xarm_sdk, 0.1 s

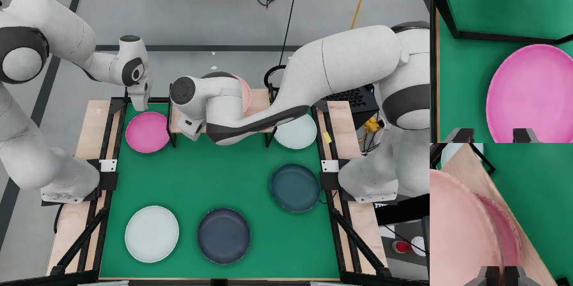R 170 35 245, 29 -21 -93, -79 50 -36, 4. L 318 302 102, -28 1 -96, -96 2 28, 31. Camera -269 16 1007, 40 0 -92, 0 -100 0
right.set_servo_cartesian([169.9, 35.3, 245.0, -159.1, -0.9, -122.8])
right.set_gripper_position(48)
left.set_servo_cartesian([317.8, 302.1, 102.0, 163.7, -0.1, -91.5])
left.set_gripper_position(333)

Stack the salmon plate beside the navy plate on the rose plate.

right.set_servo_cartesian([170.9, 45.0, 245.3, -160.4, -0.5, -121.4])
right.set_gripper_position(0)
left.set_servo_cartesian([326.0, 301.2, 95.1, 165.1, 0.0, -91.3])
left.set_gripper_position(338)
